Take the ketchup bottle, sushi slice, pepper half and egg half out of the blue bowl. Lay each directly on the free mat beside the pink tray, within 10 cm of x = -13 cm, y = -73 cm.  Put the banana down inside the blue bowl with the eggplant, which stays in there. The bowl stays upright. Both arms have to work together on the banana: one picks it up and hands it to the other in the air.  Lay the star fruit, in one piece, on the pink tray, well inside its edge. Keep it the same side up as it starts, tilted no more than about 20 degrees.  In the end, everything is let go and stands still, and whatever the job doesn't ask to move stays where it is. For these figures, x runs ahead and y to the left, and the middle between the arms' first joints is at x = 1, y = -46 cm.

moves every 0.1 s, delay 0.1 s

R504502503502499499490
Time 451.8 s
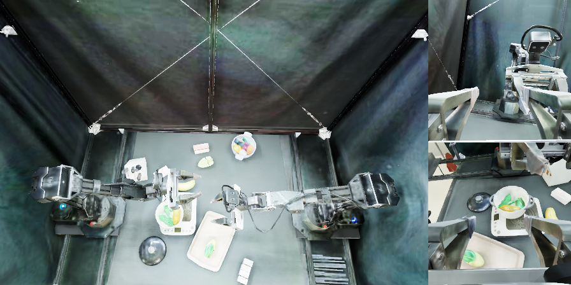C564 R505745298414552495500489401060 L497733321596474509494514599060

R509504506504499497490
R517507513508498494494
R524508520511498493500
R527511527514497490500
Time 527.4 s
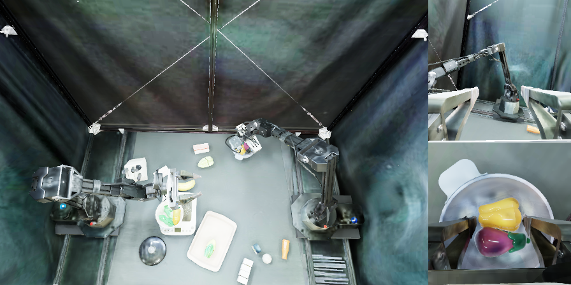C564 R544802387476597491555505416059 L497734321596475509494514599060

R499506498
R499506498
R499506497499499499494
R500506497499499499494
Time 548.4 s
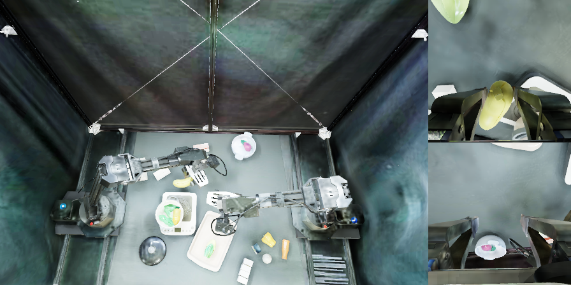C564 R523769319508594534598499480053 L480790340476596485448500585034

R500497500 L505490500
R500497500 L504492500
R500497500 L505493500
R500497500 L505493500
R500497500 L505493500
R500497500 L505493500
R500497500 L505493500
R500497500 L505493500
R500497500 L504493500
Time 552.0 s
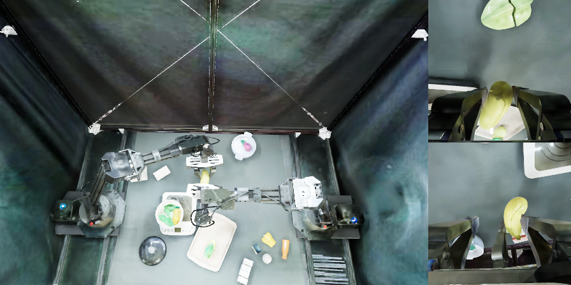C564 R503769326505594533598502480053 L499783342503596474400501490034

R503516503 L510505497499496501490
R503514502 L509505496
R503513502 L509506494499499502490
R504513502 L509505493500499502490
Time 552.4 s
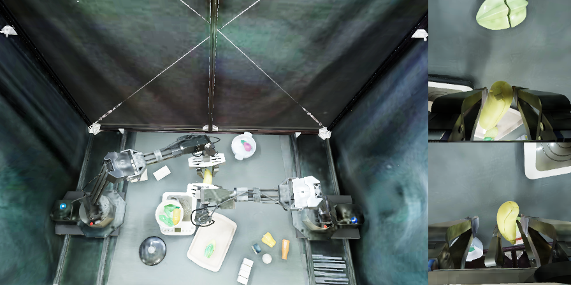C564 R503771327505594533598502481053 L503783343505596474401501484034

R504513502 L508505493500499501490
R504513502 L508506494499499501490
R504512501 L505506496
R504510501 L502505497
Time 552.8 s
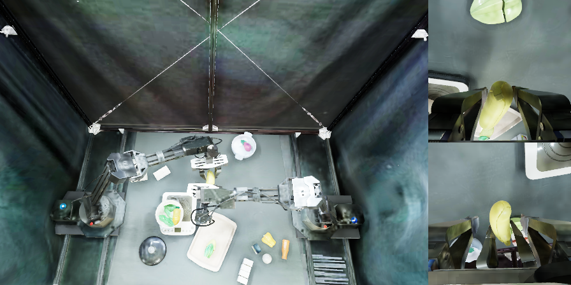C564 R503772328505594533598501481053 L505783341506596474402501482034

R504509501 L500505498
R504509501 L500506498
R504509500 L500506498
R503508500 L500506498
R504508500 L500506498
R504508500 L500506498
R503508500 L501504498
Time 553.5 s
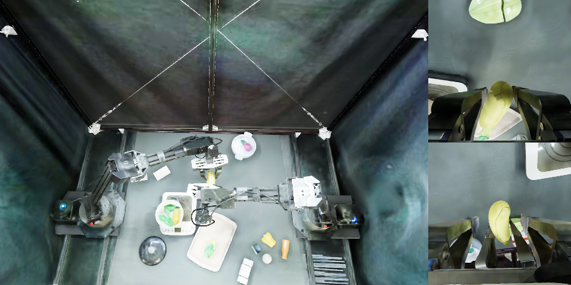C564 R503772328505594533598501481053 L505783341505596473402500482034

R503508500 L501502498
R504508500 L500502498
R503506500 L500501498
R502506500
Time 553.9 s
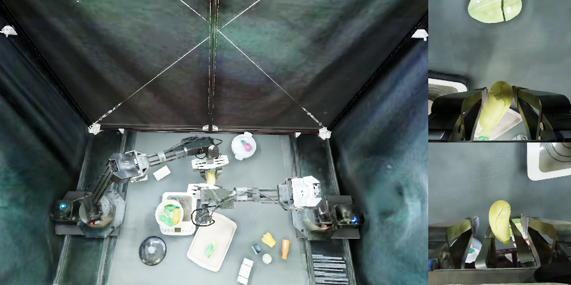C564 R504773328506594534598501481053 L505784341505596473402500483034

R502505500
R502505500
R502505500
R502505500
R502505500
R502505500
R502505500
R502503500
R502503500
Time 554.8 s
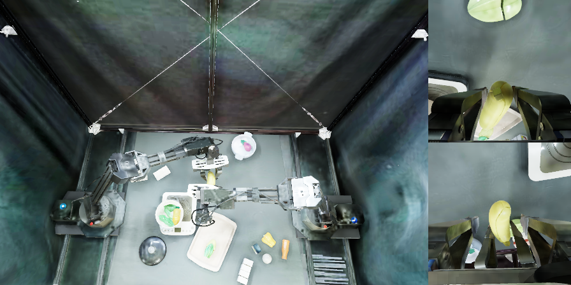C564 R504774328507594534598500481053 L505784341505596473401500483034

R502503500
R501503500
R501503500
R501503500
R501502500
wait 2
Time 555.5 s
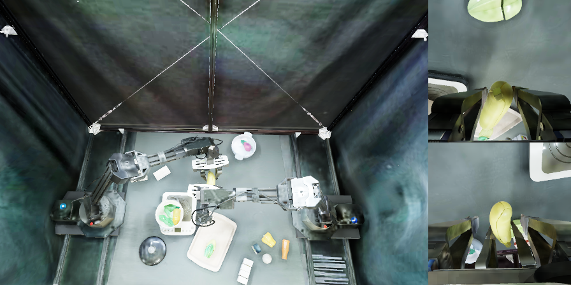C564 R504774328507594534598499481053 L505784341504596473401500483034

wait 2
R500508504
R501515508
R501513507
R501512507
R500512505
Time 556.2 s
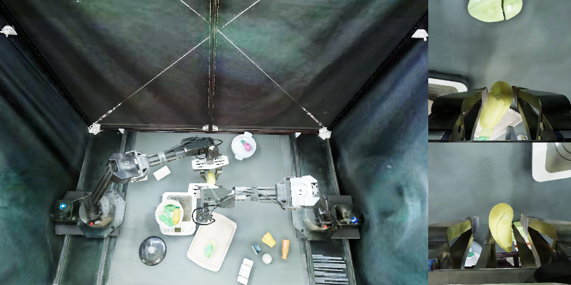C564 R505779330507594534598499480053 L505784341504596473401500483034

R501513505
R501511504
R501509504
R501508503
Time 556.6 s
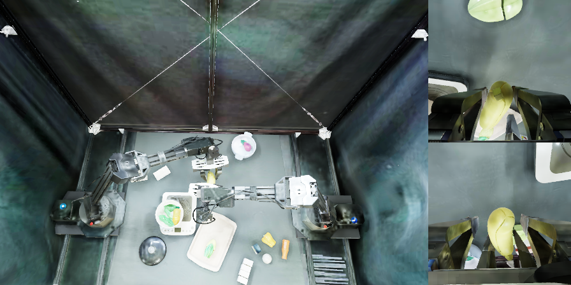C564 R505782331507594534598499481053 L505784341504596473401500483034

R501508503
R500507503
R500506502
R500504501
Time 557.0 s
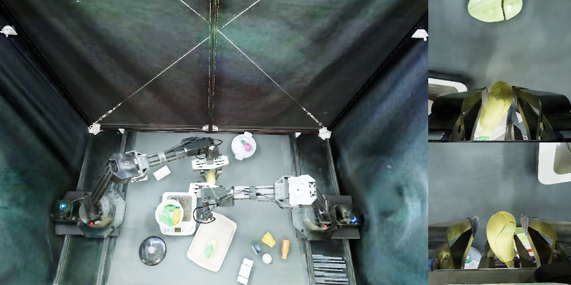C564 R505785332507594534598499481053 L505784341504596473401500483034

R500502501501501501460
R500501501501500500460
R500500500500500500460
R500500499500500500468
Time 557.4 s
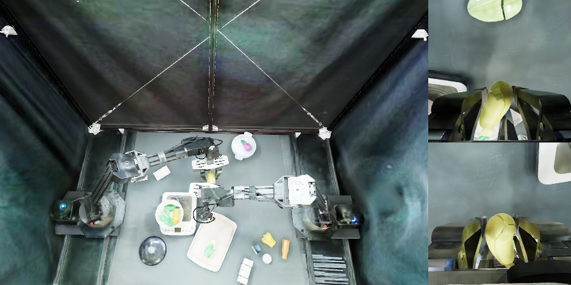C564 R505786333507594534598500480032 L505784341505596473401500483034

R500499500500500500469
R500499500500500500469
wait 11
L500500500500500500519
L500500500500500500519
L500500500500500500516
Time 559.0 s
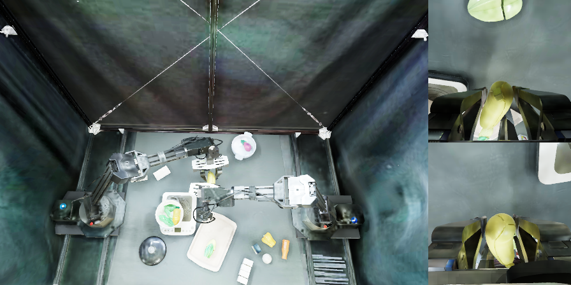C564 R505786333508594534598500480032 L505784341504596473401499483049

hold
R498500500
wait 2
L497494509
L493489517
L482485521502503499508
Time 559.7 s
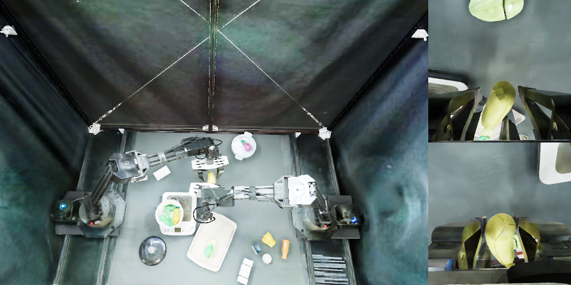C564 R505786333507594534598500480032 L505784341503596472401499483051

L472483525504505498508
L472483521504505498505
R503502498 L464486517505506499500
R507504498499501497490 L455488517505507499500
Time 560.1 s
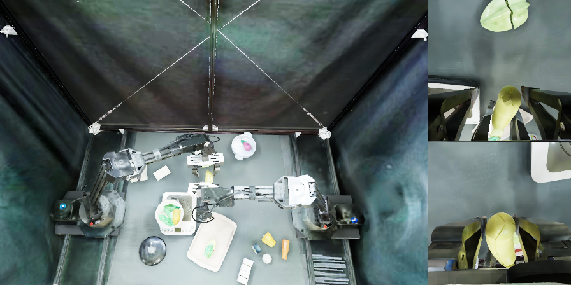C564 R502785332503594535598503483032 L498780344504597475400502492060

R509504500499502497490 L451490517506507500500
R517501510499504497490 L446492515506507502500
R522497519498506497490 L443493510506508504500
R519489524498504500490 L452489500505509501500
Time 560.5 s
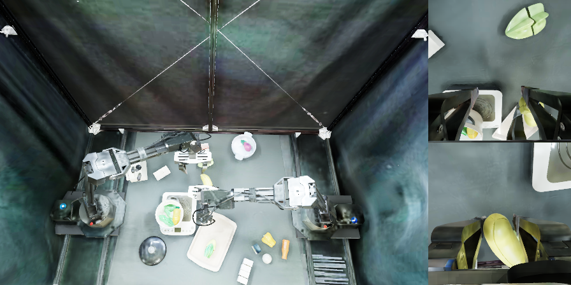C564 R504786332505594534598501483033 L484778347502598480400502500060

R518480524498500503490 L462483490505510499500
R520479524498498504490 L467480486505510499500
R522479526497498504490 L469478484505511499500
R524483531497498505490 L471477480505512500500
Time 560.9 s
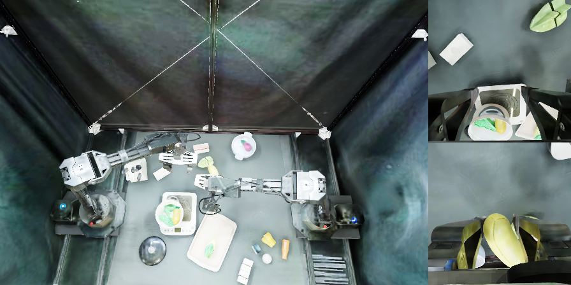C564 R511782341505595531598501481032 L471772344501599485401502511060

R526488532497498504490 L472476479505511500500
R527491532497498504490 L473476478505511500500
R527496531496499504490 L473477479505511500500
R526499532497499505490 L473477479505512500500
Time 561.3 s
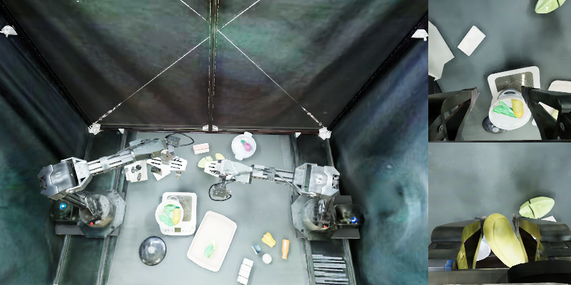C564 R521778354500596526598505483032 L460761336500600492403502524060

R526502532497499505490 L473478479504512500500
R526504531497498504490 L473478479504511500500
R526505530497498504490 L473478479504510501500
R526506530496498504490 L473478480504511501500
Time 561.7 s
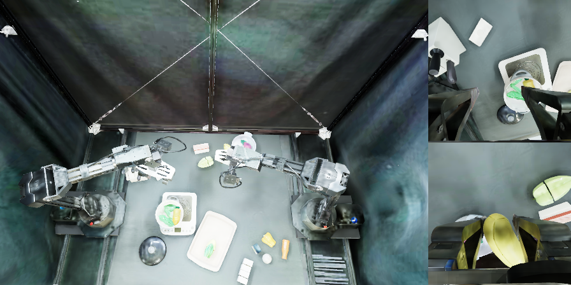C564 R530780366495597522598509484032 L450752329501600497407502536060

R526506531496499504490 L483488487503508501500
R526508531497499504490 L492497494501504502500
R525508531497499504490 L499503500
R522518525496499504490 L500504501
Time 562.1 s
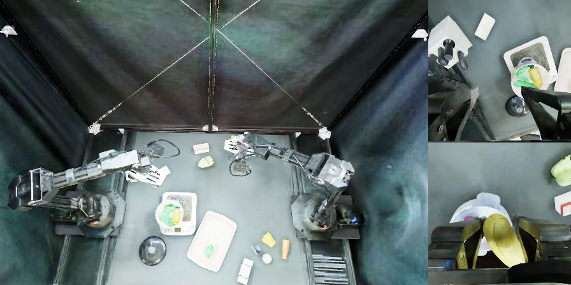C564 R537782376491598518598512485032 L446748325501600499409502541060

R518528520496499504490 L501504501
R512528511496499502490 L501504501
R506529503497499501490 L501504501
R502531498 L501504501
